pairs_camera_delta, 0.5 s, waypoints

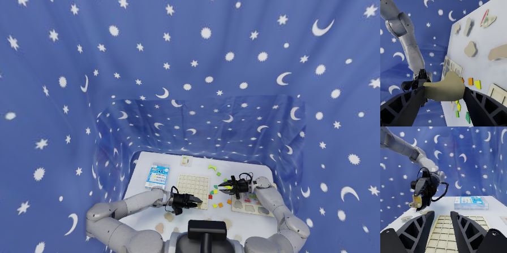R 188 378 1102, -100 5 -6, -8 -71 70, 27. L 52 446 1061, 96 22 15, -27 71 65, 50. Camera 1242, 2 -64 -77

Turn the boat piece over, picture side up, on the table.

R: position x=-92 y=+47 z=-34 rotation rx=-0.2 ry=-5.2 rz=-1.4 grip=-1 | L: position x=-7 y=-26 z=-12 rotation rx=+2.4 ry=+20.9 rz=-10.2 grip=-6
